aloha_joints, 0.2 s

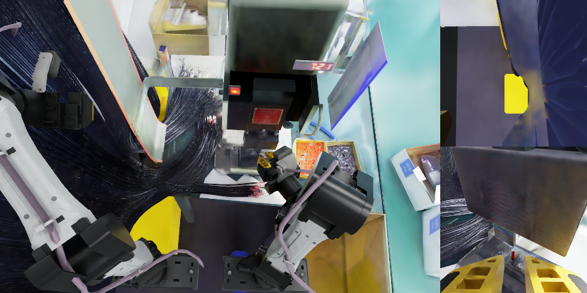R joints -31 110 6 77 -62 -22, 290 -137 124, 82 54 -20, 55 -84 -2, 15. L joints 40 89 109 -88 18 37, 273 295 385, 48 -1 -88, -2 -100 -1, 94. Camera -26 -29 898, 41 2 -91, 3 -100 0
[0.691, 1.548, 1.911, -1.544, 0.315, 0.652, 1.00, -0.541, 1.918, 0.113, 1.352, -1.079, -0.392, 0.16]

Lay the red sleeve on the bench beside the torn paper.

[0.691, 1.548, 1.911, -1.544, 0.315, 0.652, 1.00, -0.544, 1.908, 0.109, 1.329, -1.088, -0.403, 0.15]
